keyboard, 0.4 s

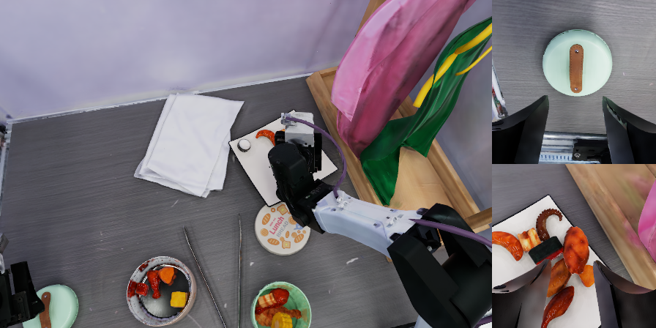R 144 683 379, 24 31 92, 96 -21 -18, 48. L -428 667 10, -7 96 28, 96 -1 27, 57. Camera 769, 0 90 43, 100 0 0

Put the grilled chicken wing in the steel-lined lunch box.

R> d9 f10 w16 i1 q2 j1
